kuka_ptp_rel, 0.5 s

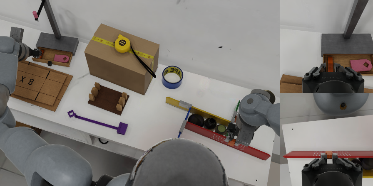R joints 28 55 -98 100 -18 19 -52, 418 -173 85, 1 0 -100, 7 100 0, 14. L joints 31 -27 19 -34 -60 31 27, 543 724 37, 53 8 -85, 15 -99 0, 24. Camera -80 18 1300, 42 15 -90, 34 -94 0

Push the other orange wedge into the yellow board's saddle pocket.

R: GRIP(0.0)
L: PTP_REL {A1 -3.93, A2 -2.15, A3 6.05, A4 4.93, A5 -1.01, A6 -2.32, A7 1.77}
L: GRIP(24.5)
